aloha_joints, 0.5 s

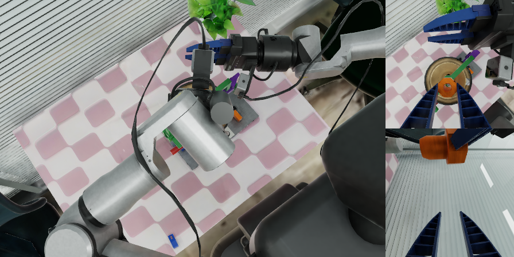R joints -43 -60 65 -100 125 29 3, 472 -23 320, 54 83 9, -6 -7 100, 33. L joints -74 56 -45 -129 71 86 44, 372 27 329, 39 -35 -85, -64 -77 2, 30. Camera 153 208 1120, 20 -15 -97, -59 -81 0
[-1.291, 0.970, -0.781, -2.246, 1.236, 1.502, 0.767, 0.29, -0.758, -1.053, 1.128, -1.739, 2.178, 0.503, 0.055, 0.32]

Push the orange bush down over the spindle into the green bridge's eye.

[-1.295, 0.954, -0.818, -2.269, 1.193, 1.509, 0.767, 0.00, -0.758, -1.053, 1.128, -1.739, 2.178, 0.503, 0.055, 0.32]
